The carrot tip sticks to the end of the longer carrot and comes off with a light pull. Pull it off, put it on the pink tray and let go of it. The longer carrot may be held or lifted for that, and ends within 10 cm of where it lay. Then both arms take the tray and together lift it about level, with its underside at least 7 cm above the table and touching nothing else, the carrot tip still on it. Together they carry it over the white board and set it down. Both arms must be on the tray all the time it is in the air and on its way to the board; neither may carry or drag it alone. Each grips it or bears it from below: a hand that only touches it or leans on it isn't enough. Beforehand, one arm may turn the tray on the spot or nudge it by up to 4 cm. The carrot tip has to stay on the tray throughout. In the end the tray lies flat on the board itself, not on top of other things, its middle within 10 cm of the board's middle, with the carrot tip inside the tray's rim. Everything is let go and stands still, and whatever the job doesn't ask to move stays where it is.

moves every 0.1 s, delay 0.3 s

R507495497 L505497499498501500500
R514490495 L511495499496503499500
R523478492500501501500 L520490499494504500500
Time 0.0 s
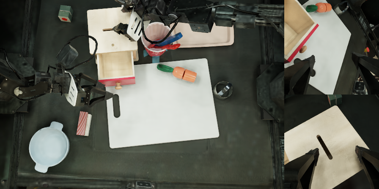C578 R484682346430567524537505593062 L480678290588547508543430443061

R528468490501502503500 L526486499494505500500
R525471490501501503500 L523487498495505500500
R526473488502500503500 L524489499497506502500
R529474488501500503500 L527490498498506504500
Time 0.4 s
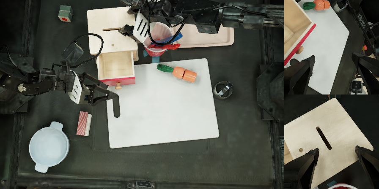C578 R490681345432569524539506592062 L483678290587549502542427446061

R525475489501500503500 L525491500498505504500
R526476488501500503500 L525493501499504505500
R529477486501501503500 L528495501501505506500
R526480487501500503500 L525495502502504506500
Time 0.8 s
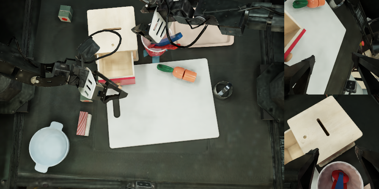C578 R500673342430567526540506591062 L491676289584553495543427447061

R526482484502499503500 L525496502503503507500
R530483483502499503500 L527498502505503508500
R526484484501499503500 L525497503507503507500
R527487483501499503500 L525498505510503507500
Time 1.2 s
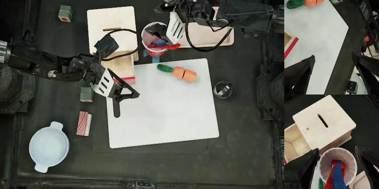C578 R510666338429565528542507591062 L499677290579561490547431445061

R531489482501499503500 L526499506511501508500
R527491483501499503500 L523498505510501507500
R528497482 L523499503512500506500
R530502479501498501500 L525501501514499506500
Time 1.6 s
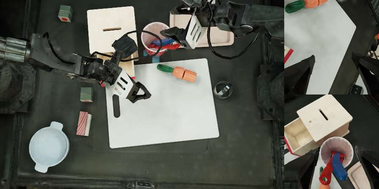C578 R520661334427562529542507591062 L506680291570571493554441440061

R525503482 L522499498512500504500
R522511481500497499500 L521499498513500503500
R523521479499496497500 L522500500514498503500
R519521481499496496500 L519498498513498502500
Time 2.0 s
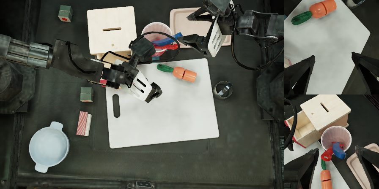C578 R531659328425559529542508591062 L513684294561579506561457434061

R514525481499496494500 L519497498514497501500
R513532481498496492500 L519499499515497500500
R511530482498496492500 L517497498513497499500
R509532483499496491500 L517497498514497497500
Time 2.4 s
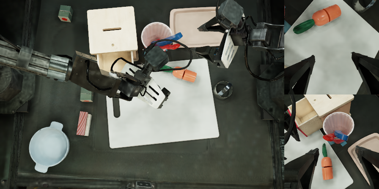C578 R539665322426562527539507592062 L519688295555581520566472430061

R508536482499495489500 L518497499515496496500
R507534484499495490500 L516496498513497496500
R506534485499495489500 L515495497513497495500
R505534486499496489500 L515494498513497495500
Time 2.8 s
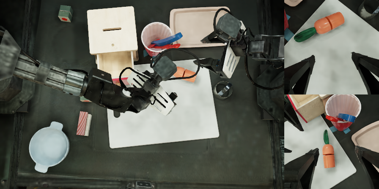C578 R543675317431568523537506593062 L523691296553577537570486430061

R504532487499496489500 L514494497512498495500
R504525489499497491500 L512492497509499495500
R503522492499497492500 L511490497507499494500
R501520493500498493500 L511489497507499494500
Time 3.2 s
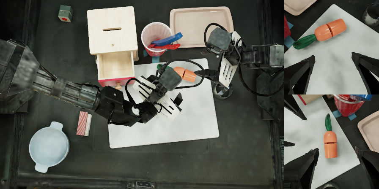C578 R545685313438576519533504594062 L527695297552569551573496431061

R501518494500498494500 L509489495506499494500
R500515494500497494500 L508489495505499494500
R500513494500497495500 L508488495504499494500
R500512495500498496500 L508487496504499495500
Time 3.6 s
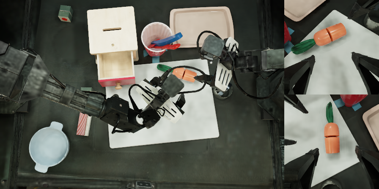C578 R546691311444581517532502595062 L530697297552562559574501433061

R498510495500498496500 L508487495504500495500
R498510495500498496500 L507488494503500495500
R497507495500498497500 L506487494502500495500
R496503496 L505486495501500495500
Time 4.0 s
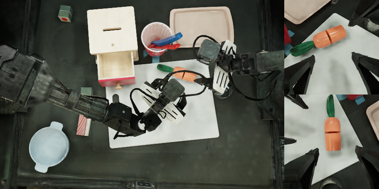C578 R547695310448584516531501595062 L531698298553557563575504434061

R496501497 L505485494500500496500
R497501497 L505484495500500496500
R497501497 L505484495499500496500
R497500498 L504486494499500496500
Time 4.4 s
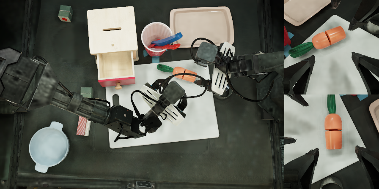C578 R547697309450585516531500595062 L531698298554554565575504434061

R498500499 L503487495499500497500
L503488496
L502490499
L501493501
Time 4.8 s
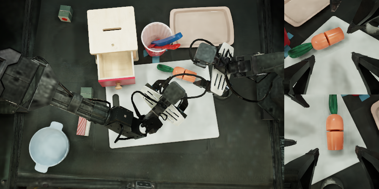C578 R546697309450585515530500595062 L532698297554554565575504434061

L500497501
hold
hold
hold
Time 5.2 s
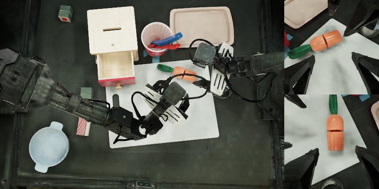C578 R546697309451586515530500595062 L533695296555553564575502434061

R498505501
R496511502500500499500
R494520503499500498500
R491527505499500497500
R492528506499501497500
R493525507
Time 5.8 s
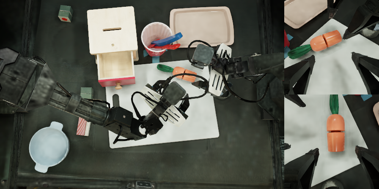C578 R545700308451586515529500596062 L533695296555553564575502434061

R495518506
R497512504
R499506504500500500460
R500502504500500500460
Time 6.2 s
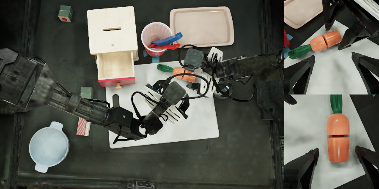C578 R543709309454588514529500596062 L533695296555553564575502434061

R500500504500501500460
R501499503500501500462
R501499503500501500463
R501499503500501500462
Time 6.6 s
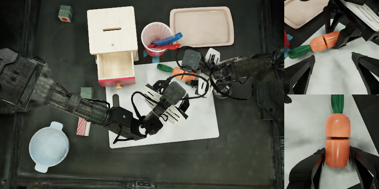C578 R542712309454588513528500596039 L533695296555553564575501434061

R501491504500499500490 L501498501
R501483504500496500490 L501499502
R500480504499493501490 L503499503
R500482503498491502490 L504499504
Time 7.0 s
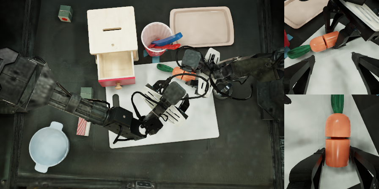C578 R542712309455588513527500596039 L533695296555553564575501434061

R499487503497488502490 L505498506
R500491503497486502490 L505499509
R500494503497485502490 L505500510501500500500
R501495503497484502490 L506501511
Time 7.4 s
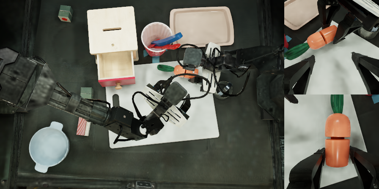C578 R543707311455589508512497599039 L534694296556553564575501434061

R502496503497482502490 L507501511
R503499504497481501490 L508502511
R505502504497481500490 L508505512
R506503504497480500490 L508508513
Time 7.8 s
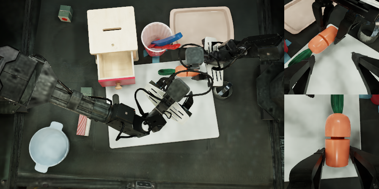C578 R544706312454588496488498599039 L536692298557552564575500433061

R507504503498479500490 L508512514
R507505503498479500490 L509512514
R507506502498479500490 L509514514
R507506502498482499490 L508514513501499501500
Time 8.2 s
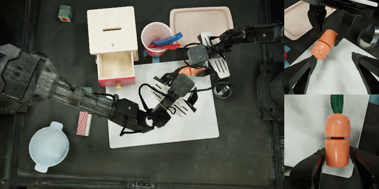C578 R546706314456588483462499592038 L539691301557552564575500433061

R506504501498486499490 L506514511
R505503501498488500490 L505514509
R505503500499489500490 L505513509
R506504501499490500490 L505513508
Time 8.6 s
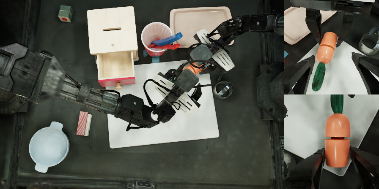C578 R549708316462588472440500580038 L542692304557552564575500434061

R505504500499490500490 L505514510
R504503500498492500490 L503513509
R502501499498496500490 L502511507
R501500498 L500510504
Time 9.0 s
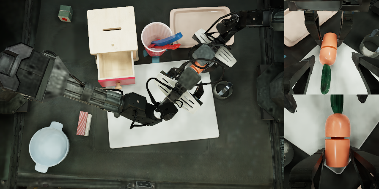C578 R551710317466588467430500571038 L544694306557551564575499434061

R501500497 L499510504
R501500497 L499509503
R500500498 L499509503
R501500498 L499507503
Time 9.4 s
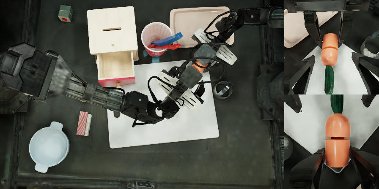C578 R551710317468588465426500567038 L545695307557551564575499434061

L500504503
L500502502
hold
hold
